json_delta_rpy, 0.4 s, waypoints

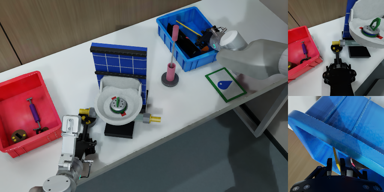R 747 -300 75, 79 -19 -59, -15 86 -48, 14. L 585 227 24, 74 -42 -53, -49 -87 0, 14. Camera 151 252 830, 50 -26 -83, -46 -89 0

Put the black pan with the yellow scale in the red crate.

{"right": {"position": {"x": -24.8, "y": 6.3, "z": 39.5}, "grip": 0.22}, "left": {"position": {"x": -33.0, "y": 18.2, "z": 4.4}, "rotation": {"roll": 0.0, "pitch": 0.1, "yaw": -0.1}, "grip": 0.00}}
